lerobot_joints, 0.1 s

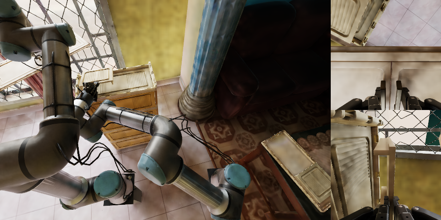R joints 152 -37 53 -159 -158 -240, 504 401 943, 96 -17 -23, 24 4 97, 9. L joints 102 -86 71 -102 -75 -27, 561 623 1114, 36 34 -87, -68 73 1, 37. Camera -124 43 1628, 54 -3 -84, -6 -100 0
{"right_j1.pos": 152.1, "right_j2.pos": -36.9, "right_j3.pos": 53.3, "right_j4.pos": -159.1, "right_j5.pos": -157.8, "right_j6.pos": -239.5, "right_grip.pos": 10, "left_j1.pos": 101.5, "left_j2.pos": -85.8, "left_j3.pos": 71.2, "left_j4.pos": -101.5, "left_j5.pos": -74.9, "left_j6.pos": -27.4, "left_grip.pos": 42}

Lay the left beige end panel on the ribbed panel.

{"right_j1.pos": 152.1, "right_j2.pos": -35.6, "right_j3.pos": 55.2, "right_j4.pos": -162.9, "right_j5.pos": -157.5, "right_j6.pos": -240.2, "right_grip.pos": 25, "left_j1.pos": 101.5, "left_j2.pos": -85.8, "left_j3.pos": 71.2, "left_j4.pos": -101.5, "left_j5.pos": -74.9, "left_j6.pos": -27.4, "left_grip.pos": 0}
